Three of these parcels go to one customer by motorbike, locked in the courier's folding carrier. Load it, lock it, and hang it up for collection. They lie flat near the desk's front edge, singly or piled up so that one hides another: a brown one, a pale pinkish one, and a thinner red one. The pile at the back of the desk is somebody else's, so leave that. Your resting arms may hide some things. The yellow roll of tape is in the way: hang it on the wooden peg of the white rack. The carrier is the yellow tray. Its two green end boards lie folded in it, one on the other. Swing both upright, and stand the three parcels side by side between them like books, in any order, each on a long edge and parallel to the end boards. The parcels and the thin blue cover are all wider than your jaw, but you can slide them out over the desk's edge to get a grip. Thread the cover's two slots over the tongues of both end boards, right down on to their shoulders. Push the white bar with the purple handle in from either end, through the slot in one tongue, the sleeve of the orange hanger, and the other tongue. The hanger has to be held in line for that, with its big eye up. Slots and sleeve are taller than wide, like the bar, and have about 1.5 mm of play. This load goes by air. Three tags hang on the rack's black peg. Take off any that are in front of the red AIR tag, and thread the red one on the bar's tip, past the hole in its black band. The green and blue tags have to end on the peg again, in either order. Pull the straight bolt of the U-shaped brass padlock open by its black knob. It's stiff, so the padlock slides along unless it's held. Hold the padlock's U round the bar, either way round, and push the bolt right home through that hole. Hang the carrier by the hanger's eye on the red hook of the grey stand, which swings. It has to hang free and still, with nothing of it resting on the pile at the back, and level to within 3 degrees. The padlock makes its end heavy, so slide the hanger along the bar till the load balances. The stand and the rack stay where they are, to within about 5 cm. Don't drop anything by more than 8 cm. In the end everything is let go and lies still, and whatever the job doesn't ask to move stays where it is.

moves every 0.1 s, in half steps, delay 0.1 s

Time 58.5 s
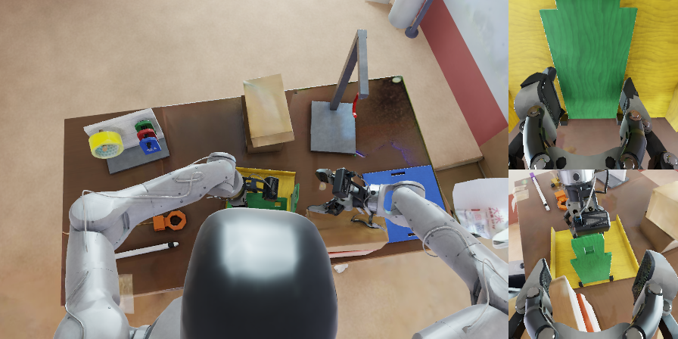C569 R541756332408531523527508596097e624695257 L498800333534594499494501400067e417713294

R512502503485524481500 L480478491498492466490
R511504501485524481500 L478480492500492464490
R511504501487524480500 L477482490500492464490
R511504501485524481500 L474484490501490466460
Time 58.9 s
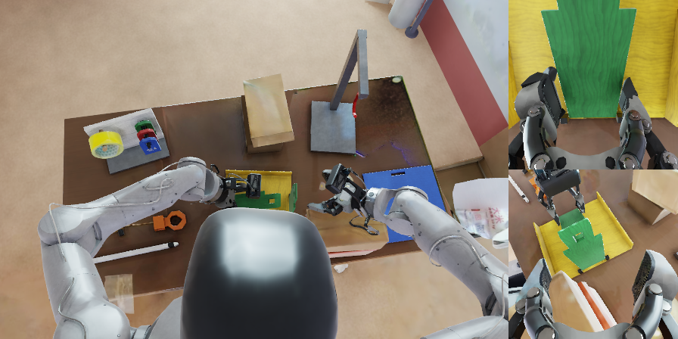C569 R543758333419547535546513588097e627691252 L496796331558581501500502400061e403714286

R511504501485524481500 L473486485501490466460e451514447
R513504500487524480500 L473486485500490464463e458514447
R513502497487524480500 L481494492499494480476
R515502496485524481500 L490504497499498498492
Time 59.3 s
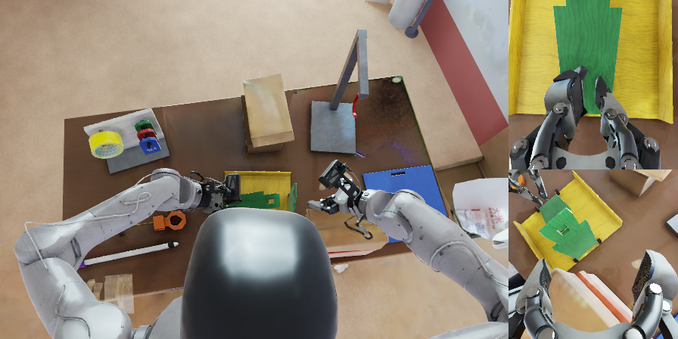C569 R546760334435563543564514576097e628689249 L491792329576564506507501400004e394716277

R517498492486524483500
R519498492488524482500
R524496486488524482500 L500498503
R528494483488524482500 L500498503
